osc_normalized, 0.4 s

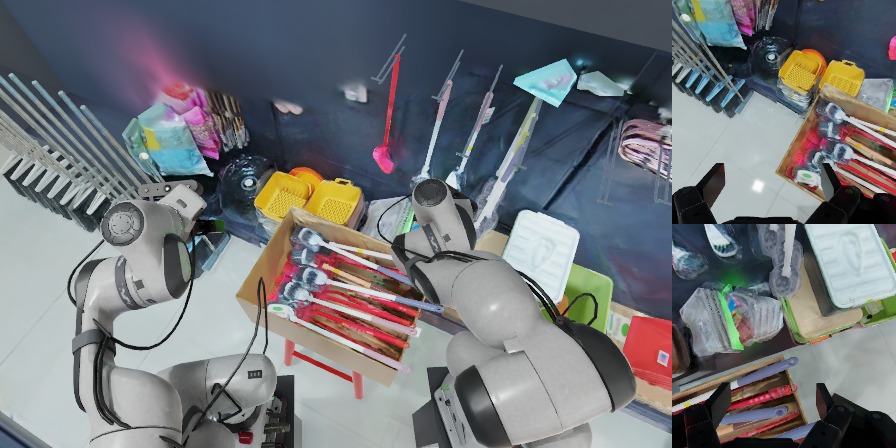R 395 -259 956, 19 -28 -94, -75 -66 4, 79. L 350 364 1145, 48 -1 -88, 3 -100 3, 88. Camera -154 39 1988, 51 0 -86, -5 -100 -2

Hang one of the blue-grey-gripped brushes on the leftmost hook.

[-0.058, 0.163, -0.265, 0.046, -0.001, -0.314, -0.53, 0.000, 0.000, 0.000, 0.000, 0.000, 0.000, -0.99]
